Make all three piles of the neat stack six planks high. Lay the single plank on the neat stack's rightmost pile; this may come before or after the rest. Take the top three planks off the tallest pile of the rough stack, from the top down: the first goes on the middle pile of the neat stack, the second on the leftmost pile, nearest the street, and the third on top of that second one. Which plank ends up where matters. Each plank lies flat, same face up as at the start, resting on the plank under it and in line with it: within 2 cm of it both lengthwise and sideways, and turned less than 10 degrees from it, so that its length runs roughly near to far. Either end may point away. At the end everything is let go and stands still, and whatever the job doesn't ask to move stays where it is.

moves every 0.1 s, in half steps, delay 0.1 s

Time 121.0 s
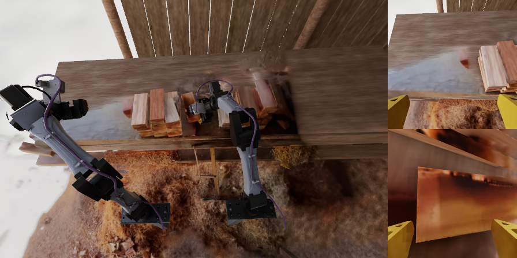C560 R503735410441579517478464591080 L383652366497564577600500504093

R499506494
R499506494
R499506494
R499506494
R499506494
R500506496
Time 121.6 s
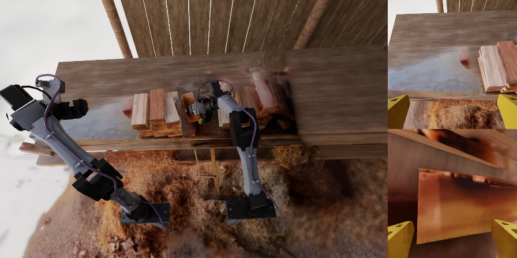C560 R503735410440578517478464591080 L383652366497564577600500504093

R501506495
R502506496
R502506496
R503506498
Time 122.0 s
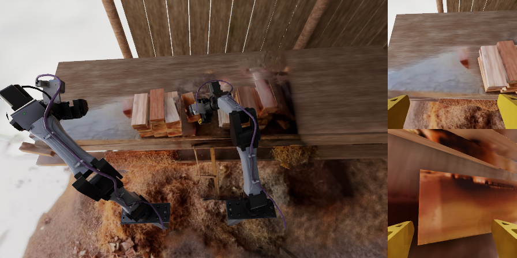C560 R502735410439578516478464591080 L383652366497564577600500504093

R503506498
R505484497
R504462495
R501444490497510499500
R498426485496520500500
R498424489493542504500
R497422502495562507500
